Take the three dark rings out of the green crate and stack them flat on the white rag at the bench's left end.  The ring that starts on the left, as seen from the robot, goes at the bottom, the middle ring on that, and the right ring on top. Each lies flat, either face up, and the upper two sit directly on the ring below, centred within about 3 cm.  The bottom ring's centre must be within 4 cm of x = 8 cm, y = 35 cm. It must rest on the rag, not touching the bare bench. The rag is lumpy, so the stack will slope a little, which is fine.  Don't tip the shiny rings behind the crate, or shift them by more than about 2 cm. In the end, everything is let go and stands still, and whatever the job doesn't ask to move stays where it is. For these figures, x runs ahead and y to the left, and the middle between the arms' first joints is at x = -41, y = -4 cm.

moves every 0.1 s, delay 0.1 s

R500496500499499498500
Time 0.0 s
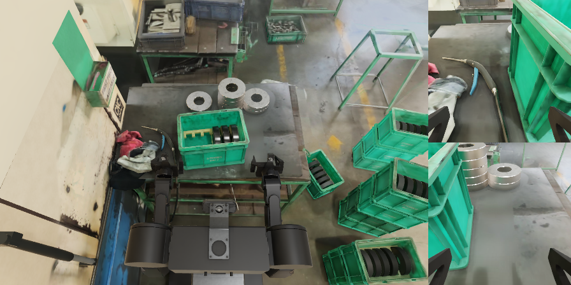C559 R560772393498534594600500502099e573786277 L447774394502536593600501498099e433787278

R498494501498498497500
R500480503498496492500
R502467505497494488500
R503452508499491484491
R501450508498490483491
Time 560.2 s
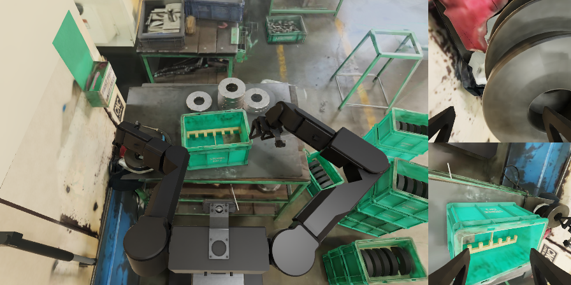C559 R541722387452587487416451476061e618674337 L396777401476597491594521472088e460739360

L504528484494501498500
L504517491497501498500
L502507496
L502506496
L501506496
L501506497
L501505497
L501505497
L501505497
L501505497
L501504497
L501504497
L501504497
L501504497
L501504497
L501504497
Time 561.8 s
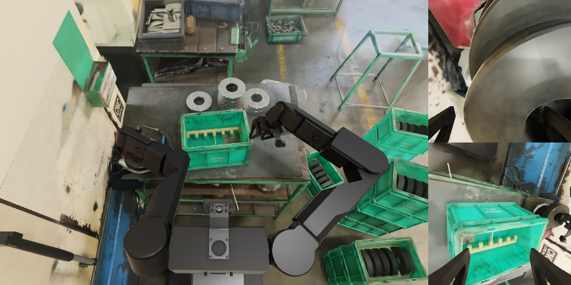C559 R541722387452587487416451476061e618674337 L396783398477596488594519471088e460742359

L501504497
L502503504
L504503511
L506500517501501499500
L506494522503502499500
L508492527506502498500
L510489530508503497500
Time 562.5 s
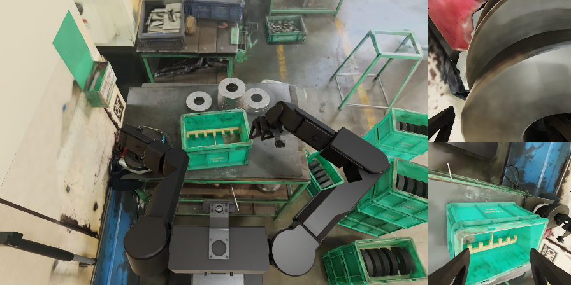C559 R541722387452587487416451476061e618674337 L397784400476596485594519471088e459742359

L510489531507502498500
L512490536507502498500
L514492541507503497500
L513493545508503498500
L500500500500500500500
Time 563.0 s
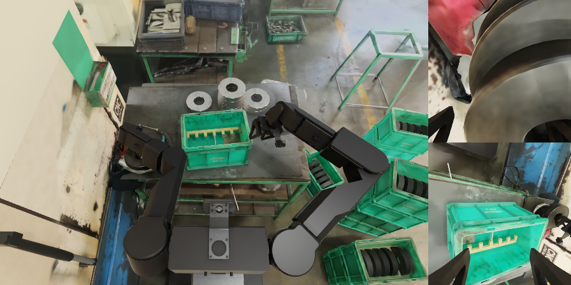C559 R541722387452587487416451476061e618674337 L396784402477596482594518472090e458740360

L500500500500500500500
L498498510502498502500
L500498509
L499497504
L499497504
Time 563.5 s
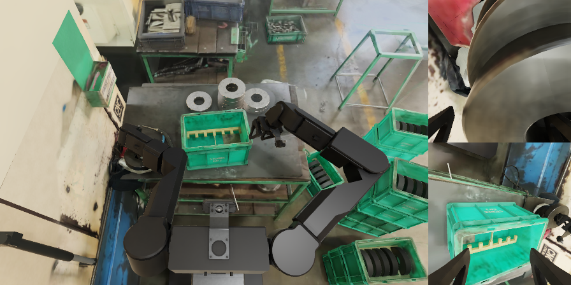C559 R541722387452587487416451476061e618674337 L396784399476595479594518472089e458741360

L499497504
L499497503
L499497503
L501495508502500499500
L502492512503500498500
L503491515504500497500
L504490518506501497500
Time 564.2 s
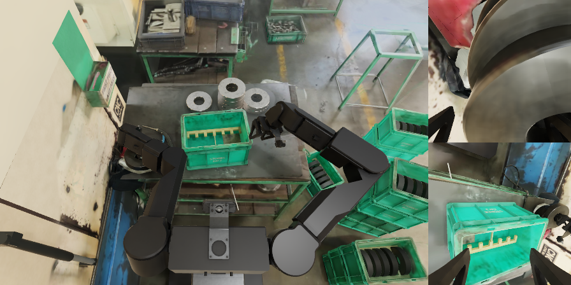C559 R541722387452587487416451476061e618674337 L396784399478595480595516473089e458740360

L504489520506501498500
L505489521505501498500
L506488521506502498500
L505486519506502499500
L505484519506501499500
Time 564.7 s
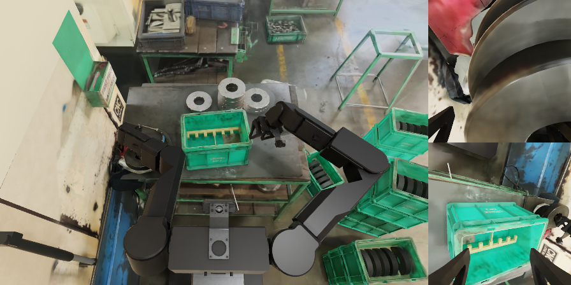C559 R541722387452587487416451476061e618674337 L396785401480596481595514473089e457739360

L506483521507501499500
L506482523507502499500
L507481525508502499500
L508480527508502499500
L509479528509502498500
L509478530510502498500
L509477531510502498500
L509477533510502499500
L509477535510503499500
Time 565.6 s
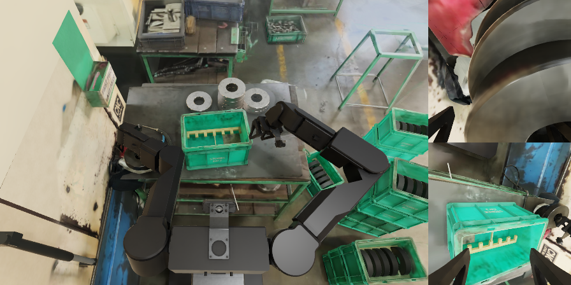C559 R541722387452587487416451476061e618674337 L396785402481596481595513473089e456739361

L510478537510503499500
L511479537510503499500
L512479537510502499500
L512480537509502499500
L512480538510503498500
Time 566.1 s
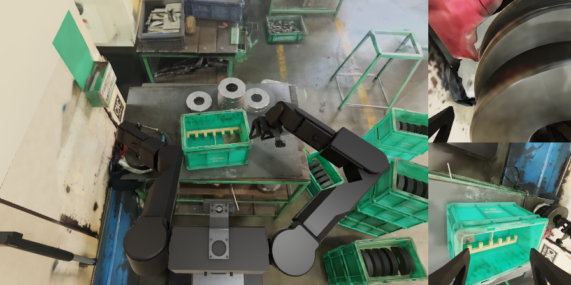C559 R541722387452587487416451476061e618674337 L396785404480596481595514473090e455738361

L513481537510504498500
L513481536510503498500
L513481536509503498500
L513482537509503498500
L500500500500500500500
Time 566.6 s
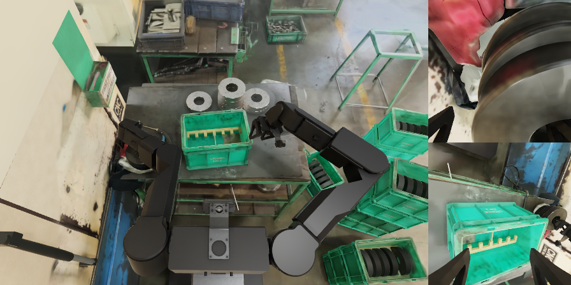C559 R541722387452587487416451476061e618674337 L396785407480596481595514473090e454738361

L500500500500500500500
L498497498
L499496499
L499496499
L501493504
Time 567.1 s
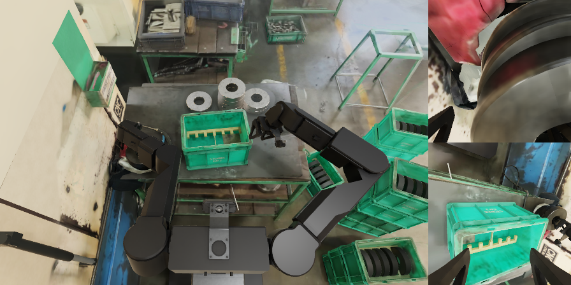C559 R541722387452587487416451476061e618674337 L395786405480596480595514473089e453738361

L502492506
L502492506
L503489507
L504486507
L506480507
L507471509
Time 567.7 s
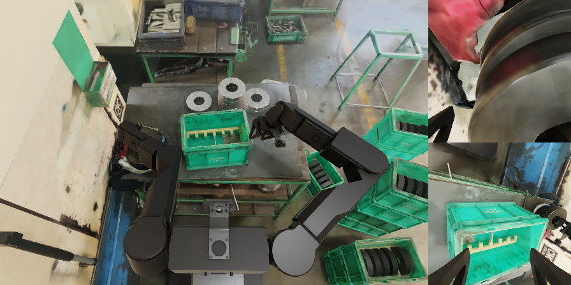C559 R541722387452587487416451476061e618674337 L396786404480596480595514473089e454738361

L507463512503500500500
L508461511503500501500
L506461507503500503500
L506462503502500504500e518472509
L503458500502500506500e520472508
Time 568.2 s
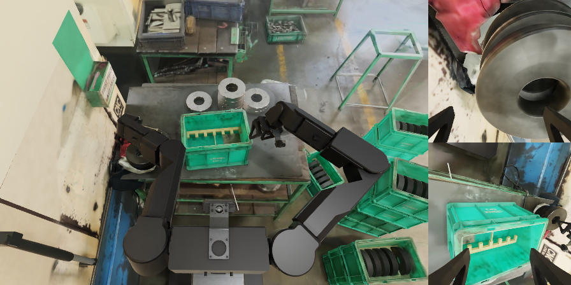C559 R541722387452587487416451476061e618674337 L398774405478595479595516473089e459731364

L505452503505499506500
L503458500503499507500
L501465498502500507500
L499471500502500506500
L499476501502499504500
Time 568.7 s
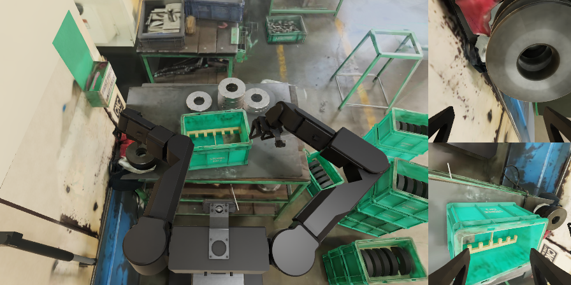C559 R541722387452587487416451476061e618674337 L400760403471593480593524473089e466725366

L501483504502500502500
L500486505502500502500
L501488505
L501488504
L501488504
L500488504
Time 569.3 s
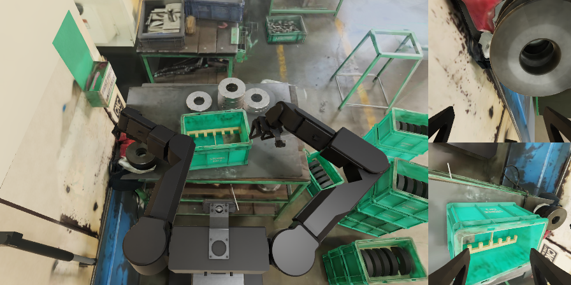C559 R541722387452587487416451476061e618674337 L400758402469593480593525474089e467724366

L500490504
L500494502
hold
hold
hold
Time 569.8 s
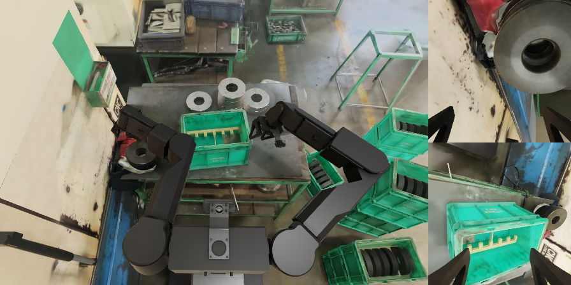C559 R541722387452587487416451476061e618674337 L400755403468593482593527474089e467723366

hold
hold
hold
hold
hold
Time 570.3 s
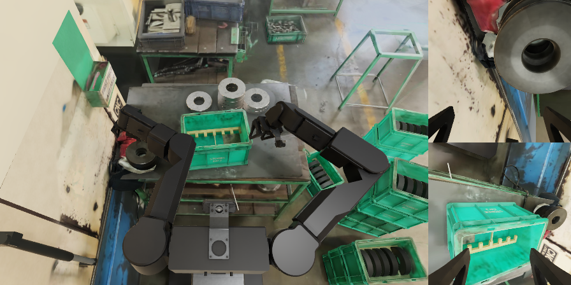C559 R541722387452587487416451476061e618674337 L400755403468593482593527474089e467722366

hold
hold
hold
hold
hold
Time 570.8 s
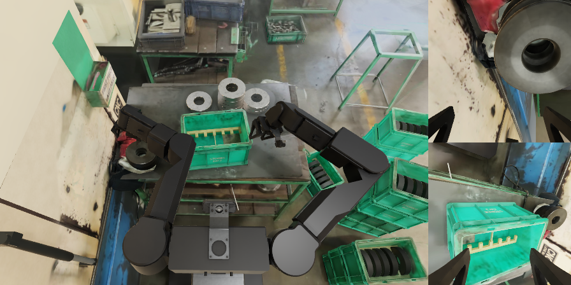C559 R541722387452587487416451476061e618674337 L400755403468593482593527474089e467722366

done
